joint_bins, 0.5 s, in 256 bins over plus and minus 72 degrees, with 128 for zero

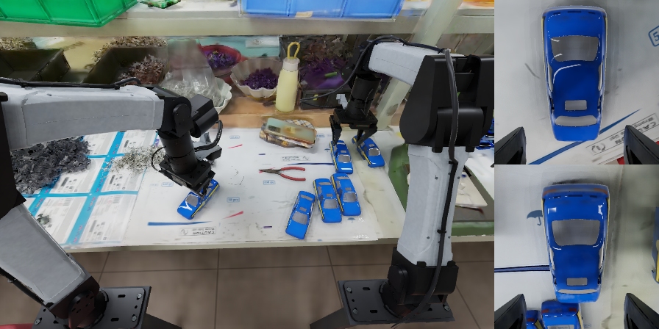R joints 0 130 114 -83 -1 4, 401 -309 70, -16 1 -99, -7 -100 0, 67. L joints -36 100 71 -61 0 -2, 250 128 70, 0 0 -100, -56 -83 0, 66. Camera -79 0 549, 64 -2 -77, -3 -100 0

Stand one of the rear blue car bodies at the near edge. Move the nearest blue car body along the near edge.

128 130 115 143 128 128 171 128 134 118 144 128 128 170
